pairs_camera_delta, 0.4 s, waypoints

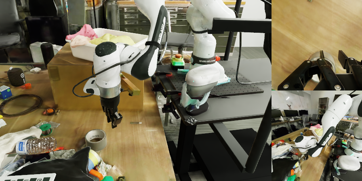R -98 133 881, -1 77 64, 55 53 -64, 36. Camera 659, 0 -87 -50

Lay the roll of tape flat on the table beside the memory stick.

position x=-38 y=+30 z=-29 rotation rx=-4.8 ry=-7.8 rz=-13.1 grip=-1
